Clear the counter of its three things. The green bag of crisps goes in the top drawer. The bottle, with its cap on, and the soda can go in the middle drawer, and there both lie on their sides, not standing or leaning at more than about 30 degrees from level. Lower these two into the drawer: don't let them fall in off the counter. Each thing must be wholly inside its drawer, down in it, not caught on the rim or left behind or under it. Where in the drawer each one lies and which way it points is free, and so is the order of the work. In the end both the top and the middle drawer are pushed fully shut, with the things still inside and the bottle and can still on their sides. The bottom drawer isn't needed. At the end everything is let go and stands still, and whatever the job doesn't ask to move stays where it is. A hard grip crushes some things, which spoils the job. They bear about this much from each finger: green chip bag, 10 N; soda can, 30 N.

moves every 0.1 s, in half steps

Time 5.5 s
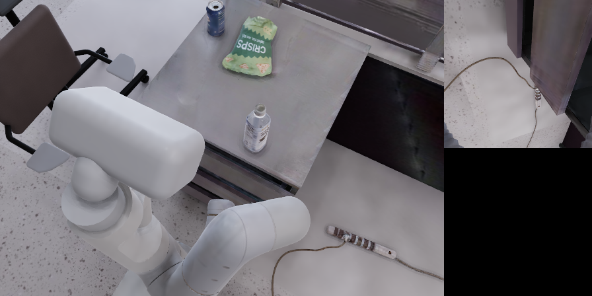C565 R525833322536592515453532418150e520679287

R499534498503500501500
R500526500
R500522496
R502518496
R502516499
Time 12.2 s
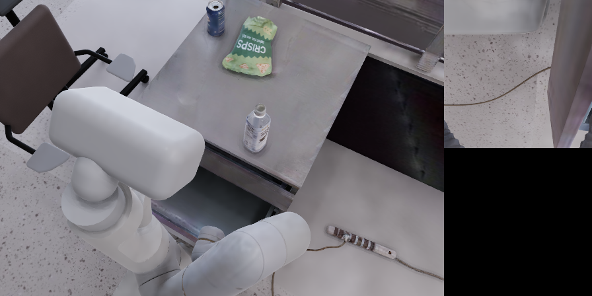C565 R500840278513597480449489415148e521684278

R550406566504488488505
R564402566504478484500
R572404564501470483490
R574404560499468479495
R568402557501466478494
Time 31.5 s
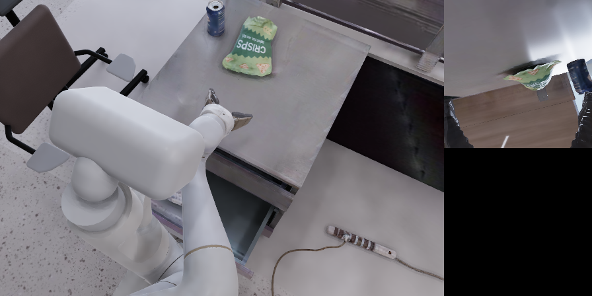C565 R509723391533554577583524449128e474663245

R485504552503496493500
R480500566505494490500
R467504576505492492500
R475506555502494496500
R473506556502492496500
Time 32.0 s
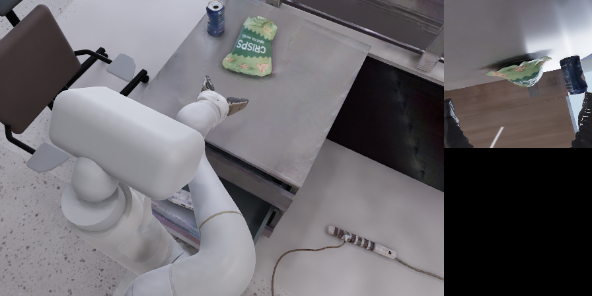C565 R507722405535548580585519451128e484662257

R473500568505494492500
R465504577505492492500
R471506555502492496500
R473506556503494493500
R473500568506494491500
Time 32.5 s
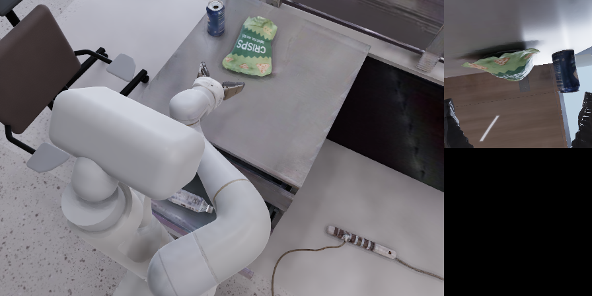C565 R503722420536541583588514455128e494662272

R464506579505490492500
R472506554501494495500
R475506555502494496500
R475500567505494492500
R471506576505494492500
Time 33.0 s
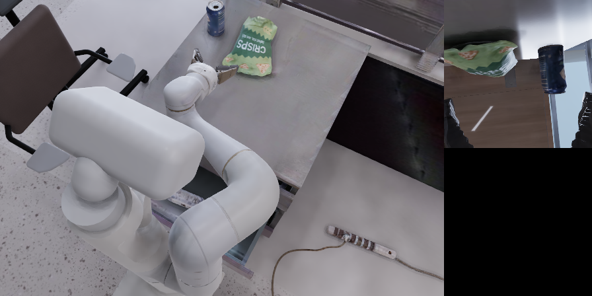C565 R499722435536535587591509459128e501665289

R473508556501494495500
R475508555501494495500
R475500567506494491500
R469506573505494492500
R474508553501496495500
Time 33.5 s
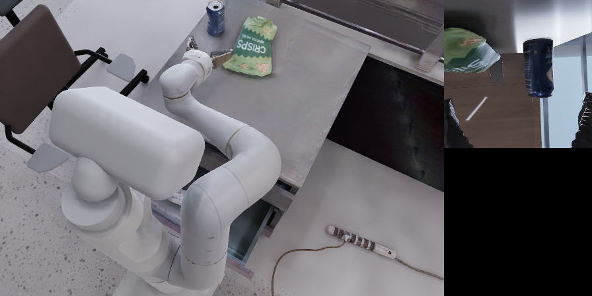C565 R495722450535530589592505462128e506668305

R479504546501496495500
R479500543504496495500
R480504540502496496500
R480504533501496497500
R484502528
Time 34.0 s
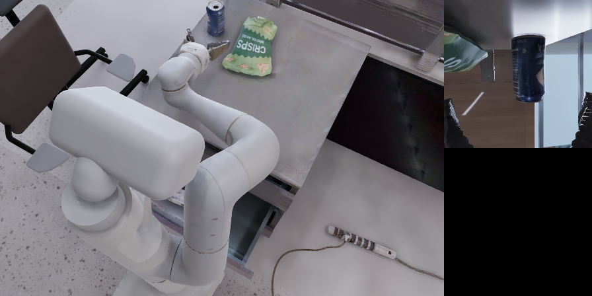C565 R492723459534526590593502464128e507671315

R486500523501496497500
R488500519
R487500517
R484500517501498497500
R486500516
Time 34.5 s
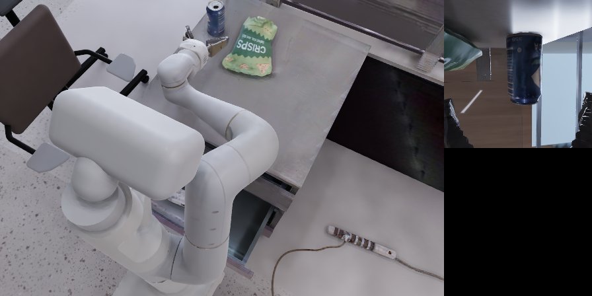C565 R492723462534525591594501465128e507672318

R486500516502498499500
R488498512
R490500506
R491498505
R491498505
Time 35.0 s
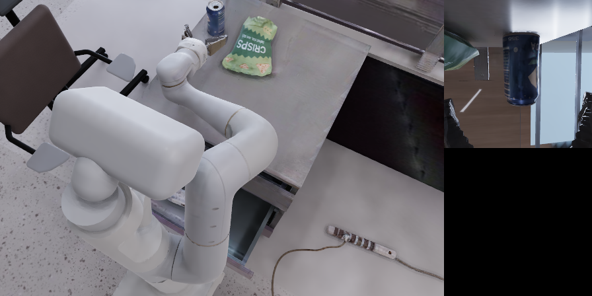C565 R491723464534524591594501465128e507672320

R493500504
R497500502
hold
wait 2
R509508527
R519514554
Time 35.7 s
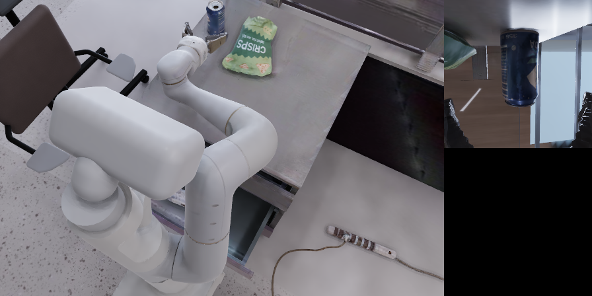C565 R492723467534524591594501465128e507673323

R513518544
R513518544
R517518555
R518522557
R515520552
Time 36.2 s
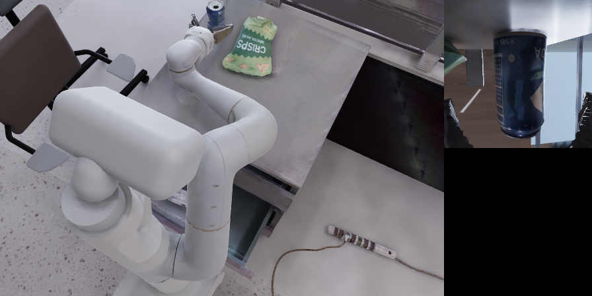C565 R496726480534524591594501465128e508678333

R508512528499498498493
R501508509499498498493
R498502501500500500486
R500502500500500500486
R500502500500500500486
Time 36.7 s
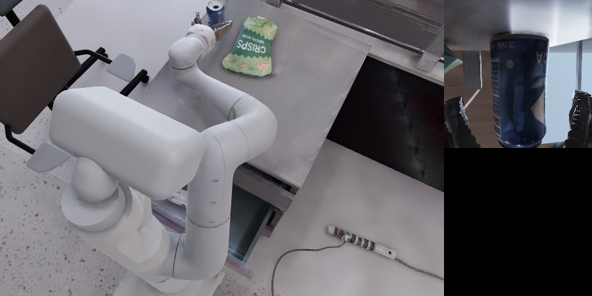C565 R497727483533524591594500466108e508679335

R500502500500500500486
R500502500500500500486
R500500500500500500486
R500500500500500500486
R500500500500500500486
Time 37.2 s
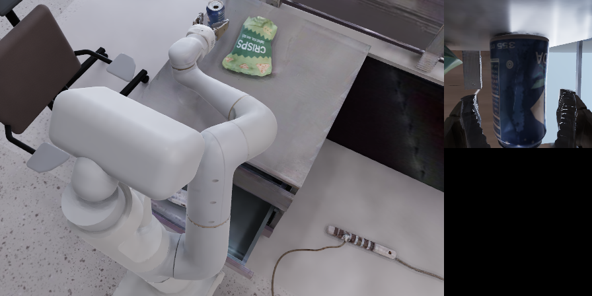C565 R497727483533524591594500466084e508679336

R500500500500500500486
R500500500500500500486
R500500500500500500486
R500500500500500500486
R500500500500500500486
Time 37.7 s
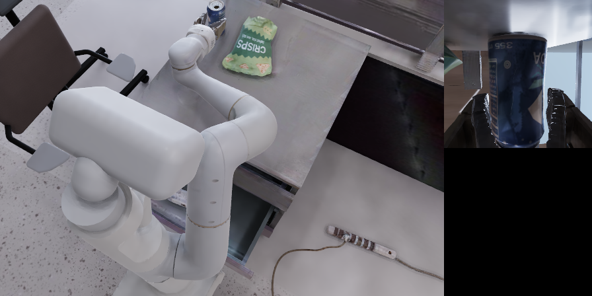C565 R497727483533524591594500466061e508679336

R500500500500500500486
R500500500500500500486
R500500500500500500493
R500500500500500500493
R497470495500500500493
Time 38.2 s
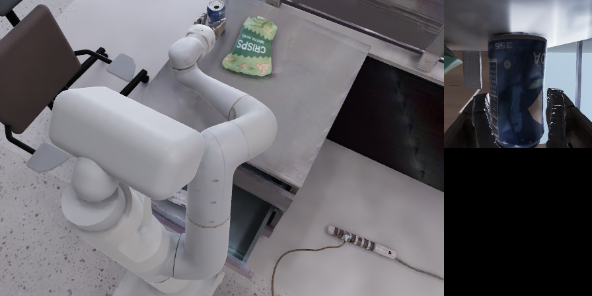C565 R497727483533525591594500466061e507679335

R494440490
R492416486
R492412486
R493444493
R496474498
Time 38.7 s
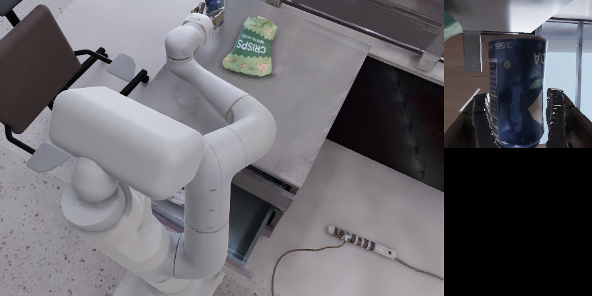C565 R495713480533524591594500466061e506675330

R499494498
R499494498
R499494498
hold
hold
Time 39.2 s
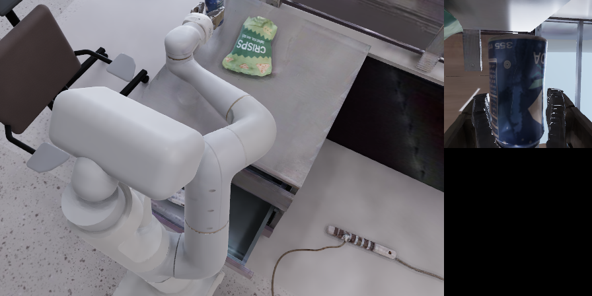C565 R495713480533524591594500466061e506675329

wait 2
R501500471497502507490
R501502441493506511490
R510494424493508511490
R513492445496506509490
R515492444496508509490
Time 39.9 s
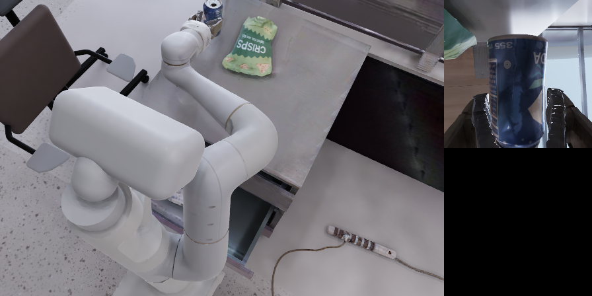C565 R494713468533532588593506463061e505671319

R514500431493510511490
R514494423492510514490
R513492445496506509490
R513492445495506508490
R509500431493508511490
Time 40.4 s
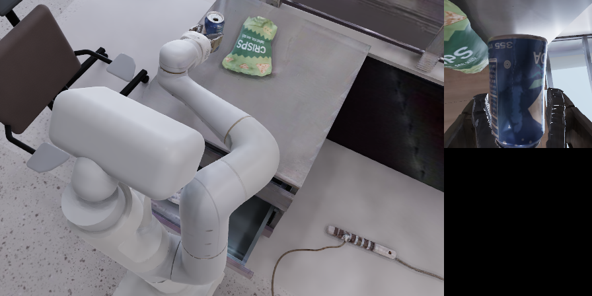C565 R494714452534542584589513457061e504667306

R513494422494510513490
R513494445496508509490
R514492447495508508490
R510500433491508512490
R513494422492510514490
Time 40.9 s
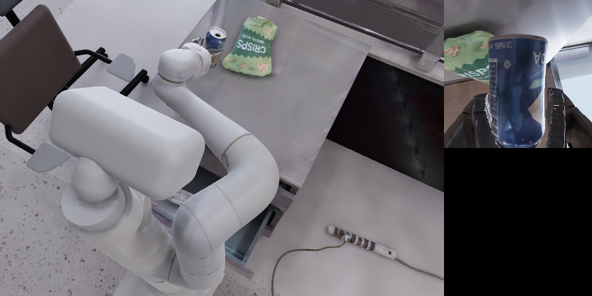C565 R494715436534552578585520451061e501664292

R513492445496508509490
R512494446495506508490
R508500432493508511490
R511494423494510513490
R512494446495506508490
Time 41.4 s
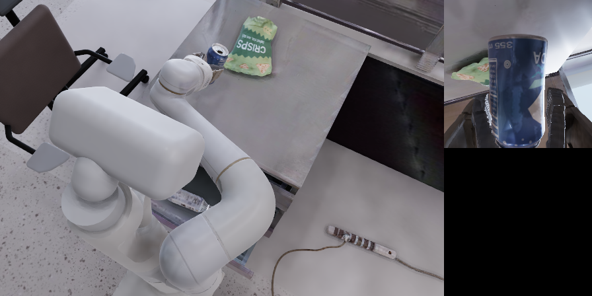C565 R495714421532560573579525445061e497662278

R512494446495506508490
R508500432493508511490
R511496423493510511490
R512496446495508508490
R512494446496508509490
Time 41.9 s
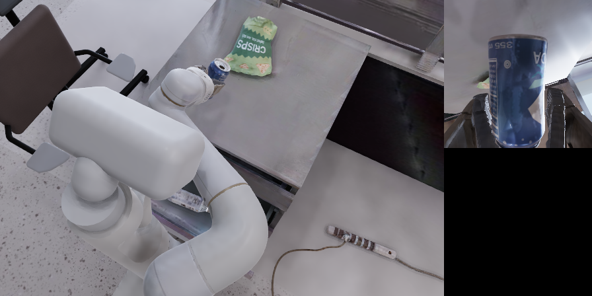C565 R495715406529568568574529439061e491662265

R510500433492510514490
R516496422491512512490
R513496445495508508490
R513496445495508508490
R512500432493510511490
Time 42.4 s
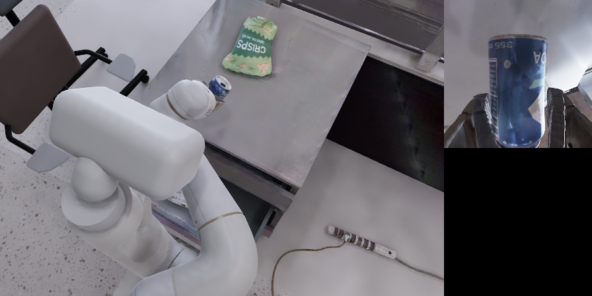C565 R495715391524575561567533433061e484662253

R516498422493512511490
R513498445495508508490
R513502445495508508490
R512510432490512511490
R516508422490514511490
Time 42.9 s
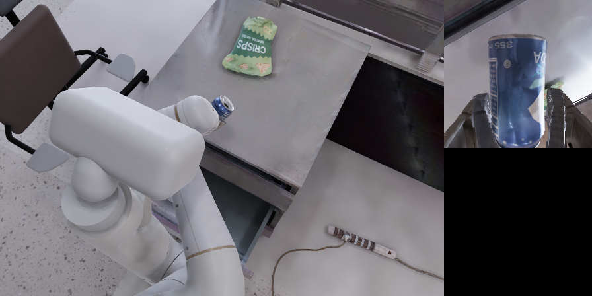C565 R495717375520582554559534427061e476664243

R513504448495508508490
R515512448494510506490
R514524435489514509490
R516526427489516509490
R514516449494512506490
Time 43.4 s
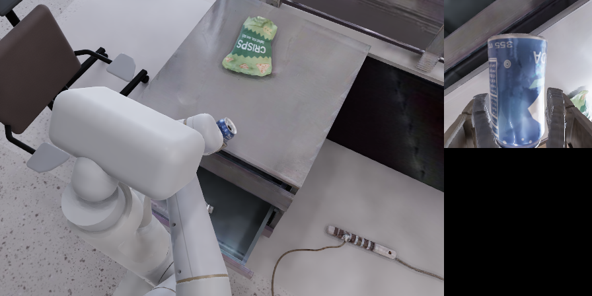C565 R497721361518587546550533420060e470666235

R516526453493512504490
R518540445489516505490
R521546438487518506490
R514532458493514504490
R518538463492514502490
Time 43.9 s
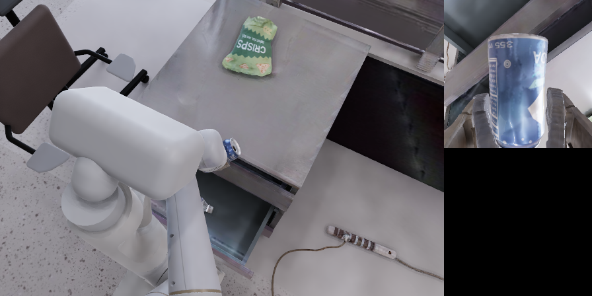C565 R500729351518591538540529413060e466667231

R520552460489518502490
R520560455487520501490
R516542469491512501490
R516546476491512501490
R519562474490518499490
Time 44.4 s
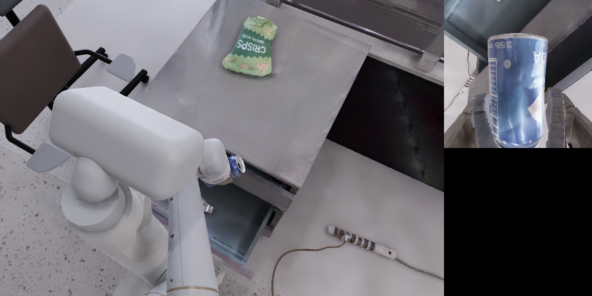C565 R504742343522594527527521406060e464666232

R522572470487518498490
R517550478490512499490
R515550482490512499490
R519562481489516497490
R521572478486518497490
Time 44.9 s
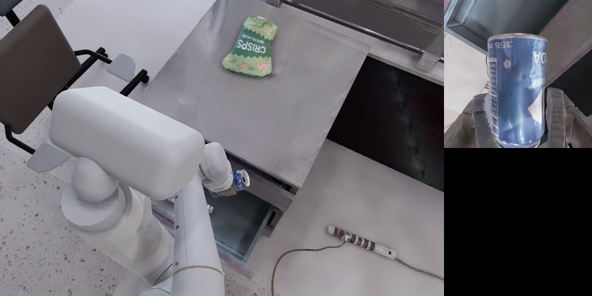C565 R508757338527595516515512402060e467664238

R515552482490512499490
R513552483492510498490
R518564480491516496490
R519574477487518498490
R513552483491512501490
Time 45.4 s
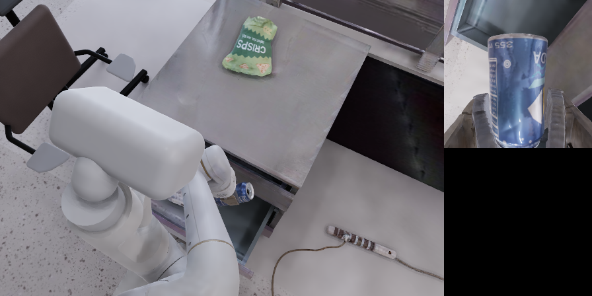C565 R512771334530595505502505400060e474662247

R509554485492510502490
R511564484493512500490
R510574482491512501490
R507552489492508502490
R504554488495508503490
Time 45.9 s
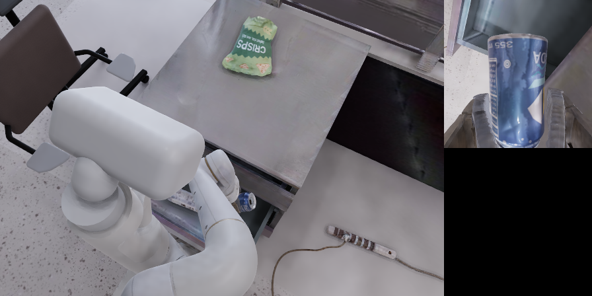C565 R515785331530595498492500400060e484662257

R506566487498512504490
R506576482494512506490
R502554487495508503490
R500554488499508505490
R500566488502510508490
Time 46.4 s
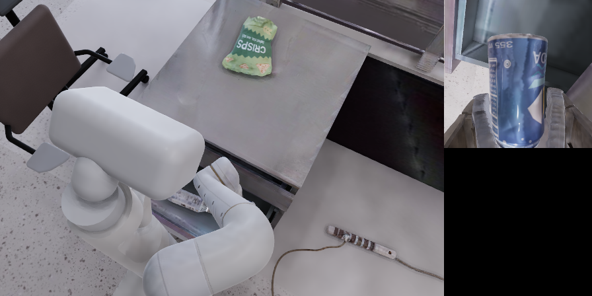C565 R516800328526597495481500402060e493663268

R500576481501512509490
R501554486497508507490
R495554489501508509490
R492566491507512512490
R493574481508512514490
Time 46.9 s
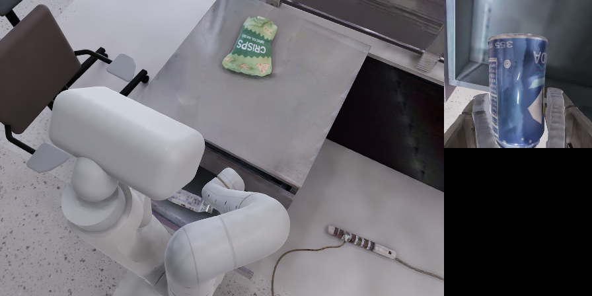C565 R515816327517598498473503404060e503666278

R496552482504508510490
R495554480505510511490
R489566486515512517490e551532511
R487574475513512518490e561544505
R484574474514514519490
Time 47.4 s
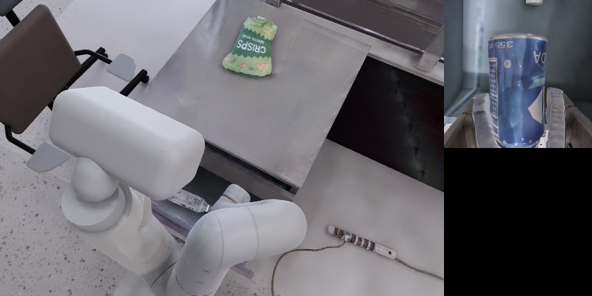C565 R513831325506599509465510407060e514674282

R480576479515514521490
R480572479514514519490
R479570480514514519490
R480566482513514518490
R483558484510512517490
